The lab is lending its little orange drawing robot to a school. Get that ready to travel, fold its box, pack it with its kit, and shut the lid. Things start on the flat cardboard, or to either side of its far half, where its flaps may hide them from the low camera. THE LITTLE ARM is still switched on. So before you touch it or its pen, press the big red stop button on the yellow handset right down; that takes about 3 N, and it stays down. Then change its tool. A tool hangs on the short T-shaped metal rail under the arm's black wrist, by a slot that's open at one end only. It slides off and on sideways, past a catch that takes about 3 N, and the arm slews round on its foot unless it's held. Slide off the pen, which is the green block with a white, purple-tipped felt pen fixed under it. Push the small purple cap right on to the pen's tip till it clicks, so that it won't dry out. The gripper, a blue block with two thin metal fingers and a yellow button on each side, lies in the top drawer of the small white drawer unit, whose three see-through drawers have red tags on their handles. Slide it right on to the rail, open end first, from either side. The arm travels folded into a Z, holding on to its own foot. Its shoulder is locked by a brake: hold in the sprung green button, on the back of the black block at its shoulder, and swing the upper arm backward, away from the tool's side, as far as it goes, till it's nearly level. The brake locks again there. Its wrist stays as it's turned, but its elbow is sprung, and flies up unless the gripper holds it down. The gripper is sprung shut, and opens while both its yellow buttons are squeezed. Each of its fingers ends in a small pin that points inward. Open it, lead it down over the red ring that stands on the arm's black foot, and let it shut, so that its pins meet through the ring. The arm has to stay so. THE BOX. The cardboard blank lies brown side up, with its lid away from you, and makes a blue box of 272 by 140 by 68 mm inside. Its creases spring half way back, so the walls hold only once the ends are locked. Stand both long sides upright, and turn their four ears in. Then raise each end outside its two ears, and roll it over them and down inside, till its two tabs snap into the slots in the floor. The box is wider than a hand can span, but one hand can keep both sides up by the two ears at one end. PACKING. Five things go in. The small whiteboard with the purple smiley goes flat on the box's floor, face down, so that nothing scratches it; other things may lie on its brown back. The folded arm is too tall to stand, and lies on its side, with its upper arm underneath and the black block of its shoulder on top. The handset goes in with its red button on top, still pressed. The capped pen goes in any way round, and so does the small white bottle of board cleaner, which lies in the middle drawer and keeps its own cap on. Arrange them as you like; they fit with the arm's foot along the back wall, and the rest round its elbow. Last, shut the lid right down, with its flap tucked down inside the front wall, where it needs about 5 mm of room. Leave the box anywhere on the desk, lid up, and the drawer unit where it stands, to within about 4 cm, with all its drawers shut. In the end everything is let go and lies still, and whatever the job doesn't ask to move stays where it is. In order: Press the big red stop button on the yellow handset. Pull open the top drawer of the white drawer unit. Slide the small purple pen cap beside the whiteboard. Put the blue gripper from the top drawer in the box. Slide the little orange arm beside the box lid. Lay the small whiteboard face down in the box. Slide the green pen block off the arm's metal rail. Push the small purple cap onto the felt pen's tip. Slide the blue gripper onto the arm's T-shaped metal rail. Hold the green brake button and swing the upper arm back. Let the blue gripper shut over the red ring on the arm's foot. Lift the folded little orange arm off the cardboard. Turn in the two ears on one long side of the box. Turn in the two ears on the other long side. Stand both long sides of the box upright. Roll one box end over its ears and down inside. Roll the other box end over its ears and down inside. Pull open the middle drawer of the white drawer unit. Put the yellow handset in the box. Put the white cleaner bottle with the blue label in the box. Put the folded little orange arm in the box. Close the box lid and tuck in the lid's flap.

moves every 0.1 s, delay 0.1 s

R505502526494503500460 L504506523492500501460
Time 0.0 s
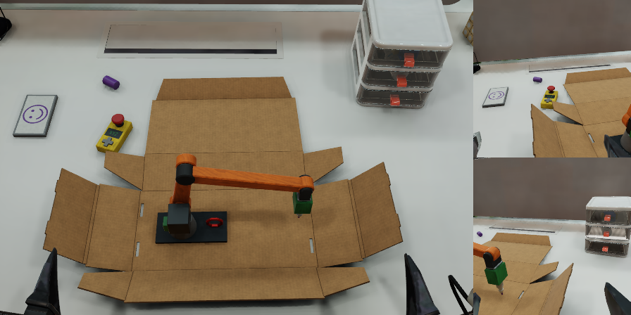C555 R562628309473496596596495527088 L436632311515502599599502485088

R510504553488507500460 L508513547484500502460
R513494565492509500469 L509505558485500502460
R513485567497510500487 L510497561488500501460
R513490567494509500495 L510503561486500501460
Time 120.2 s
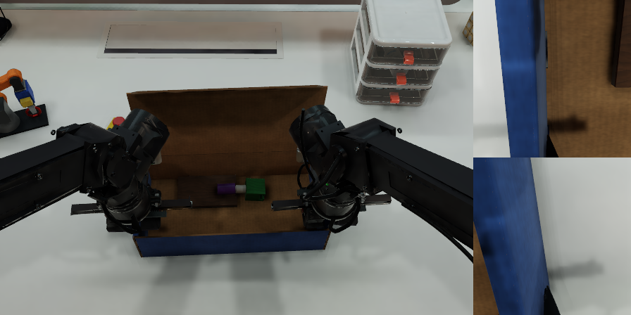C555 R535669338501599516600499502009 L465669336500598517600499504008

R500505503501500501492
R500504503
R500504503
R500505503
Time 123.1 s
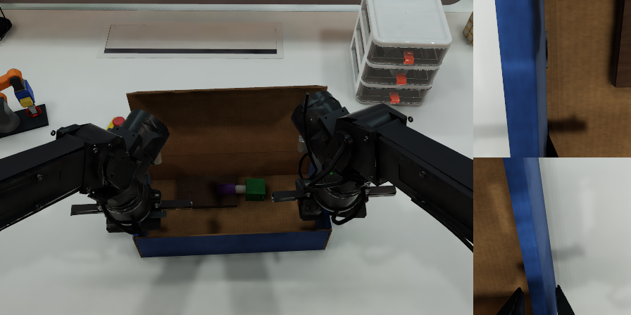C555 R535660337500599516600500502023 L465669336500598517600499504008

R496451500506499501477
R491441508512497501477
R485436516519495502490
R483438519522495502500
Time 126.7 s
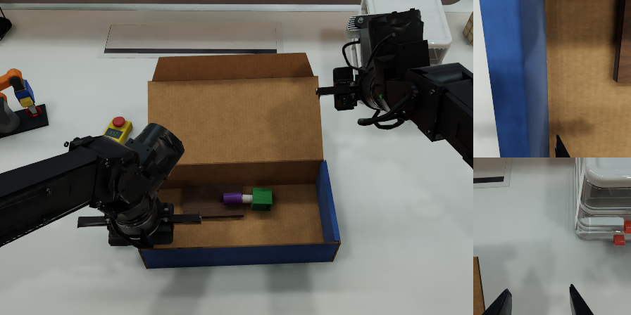C555 R554639383499568574600498503041 L468670330498599516600502502022

R554521513517507501500 L504471499502499498500
R553524513517507501500 L503467499502499498500
R530513510512503500500 L502464497
R509501506506500500500 L502462496
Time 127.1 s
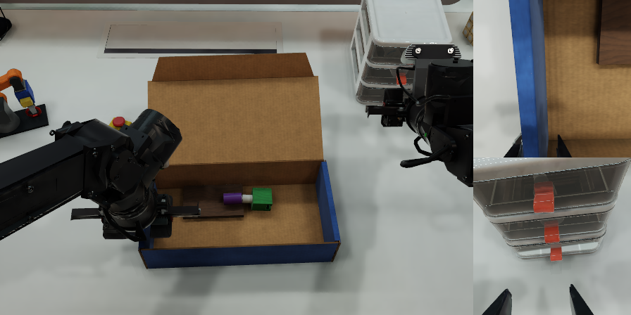C555 R576650386507555583600499492041 L468660328499599516600501502023

R495491505505498500500 L492470518505502498539
R497493503503499500500 L481479540509506498539
R499494503 L475489554512509498524
R499496502 L477495556513511498506
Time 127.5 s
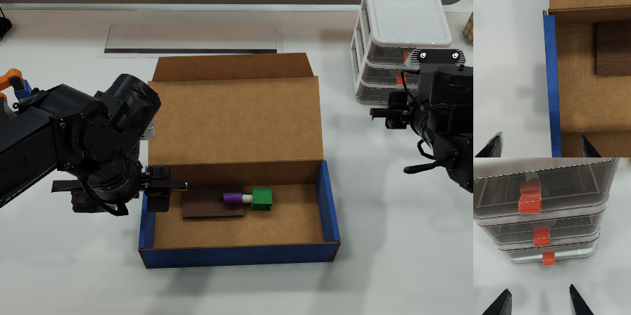C555 R576650387507552585600499492041 L463650336501598522600500498058

R499496502 L480499556513512497500
R499496502 L479500558513512497500
R499497501 L480504558513512497500
L480506558514512497500
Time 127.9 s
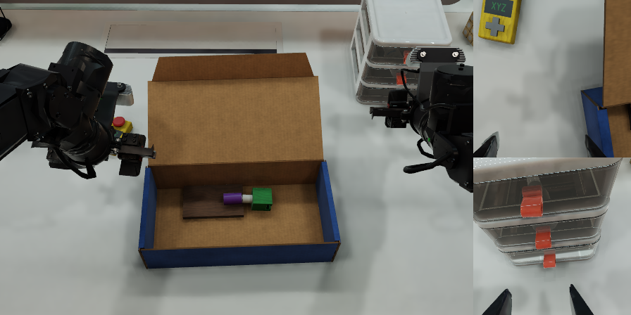C555 R576650387507551586600499492041 L453652355506594533599499485061

L480510556514512497500
L480513556514511497500
L490506537510507498500
L499497519507504498500
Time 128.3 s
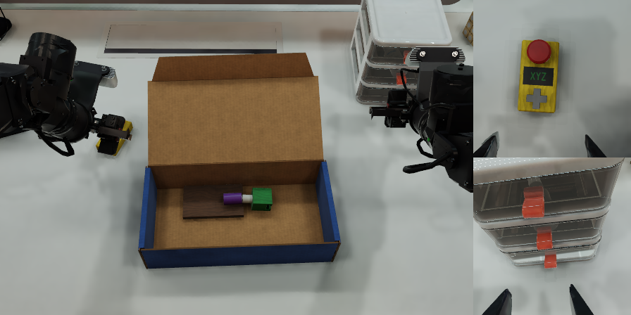C555 R576649387507551586600499493041 L443659372511590542596500473061

L505490510505502498500
L505491509504501498500
L504492508504501498500
L503494506503500498500
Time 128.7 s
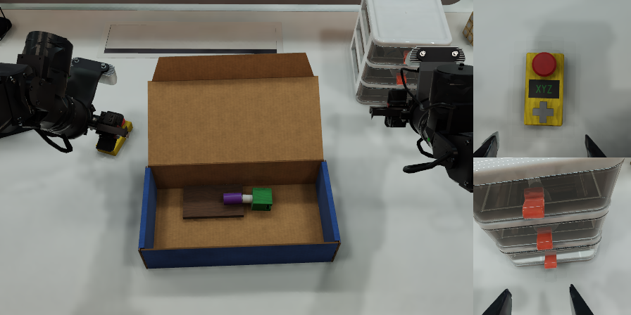C555 R576649387507551586600499493041 L444659374513589544596501470061

L502496505
L501497504
L500497503
L500499502
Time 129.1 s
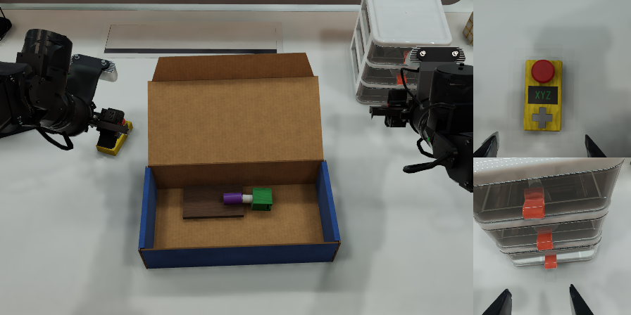C555 R576649387507551586600499493041 L444658375514588546595500470061

hold
hold
R502507515 L502515507500502500500
R503513529 L504529515500504500500
R504520531 L505536516500504500500
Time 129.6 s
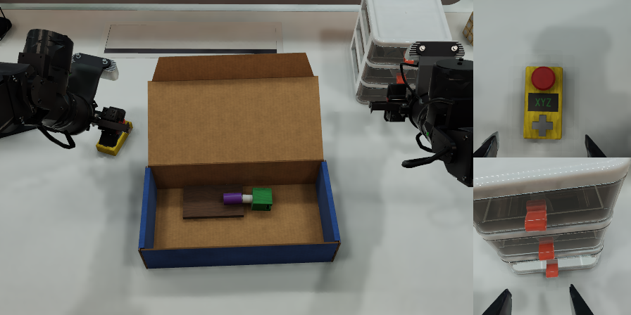C555 R576649391507549587600500493041 L445661378515587546595500469061

R503522526 L505531516500503501500
R503517518 L504520514
R503515512 L504514510
R502511505 L503507505
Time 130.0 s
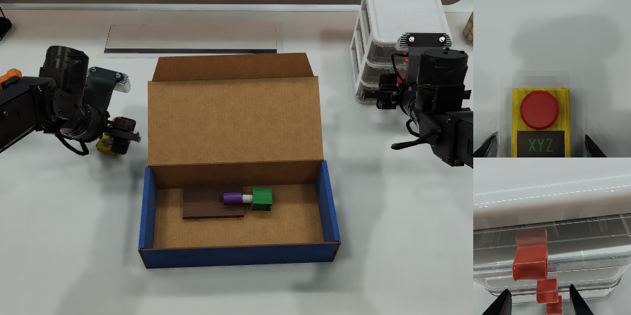C555 R576654401506549587600500493041 L446672383516588545594500467061

R501509501 L502502502
R501507499498500500460 L501501499500501500460
R501508499498501500460 L501501499500501500460
R502507499498501500474 L501501499500501500474
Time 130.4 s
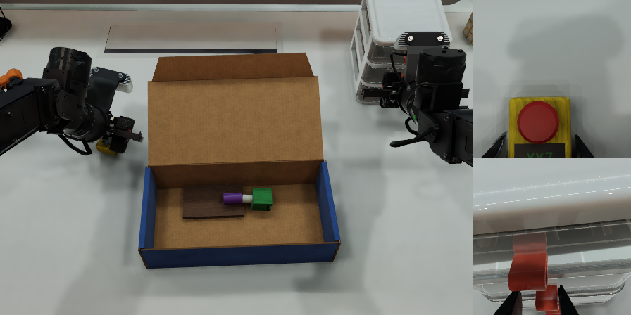C555 R576654402506550587600500493021 L446673384516588545594500467043

R502507499498500500486 L500501499500500500485
R501507499498500500486 L500501499500500500485
R500507499498500500486 L500501499500500500485
R500506498
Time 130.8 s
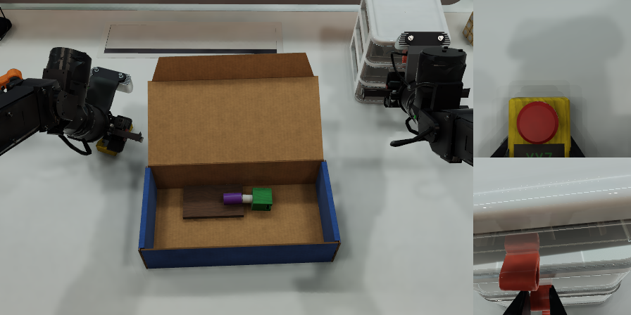C555 R576654402507549587600500493015 L446673384516587546594500466038

R501506498
R500506498
R500506498
R500505498
R500505498
R500505498
R500504498
R500504498
R500504498
R500504498
R500504499
R500504499
R500504499
R500503499
R500503499
R500503499
R500503499
R500503499
R500503499
R499503492 L496483492
R499503485 L492466485
R498503474 L489452484
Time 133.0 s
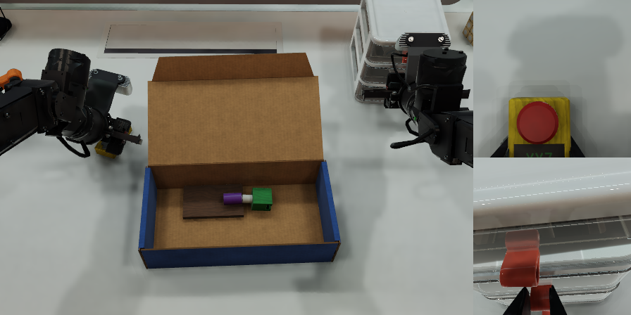C555 R576655401506549587600500493015 L446672381516589544594499466038

R497503466 L489445488503500500490
R497503461 L502448480502499498490
R498503460 L515448473501497496490
R498503459 L531452470500494494490
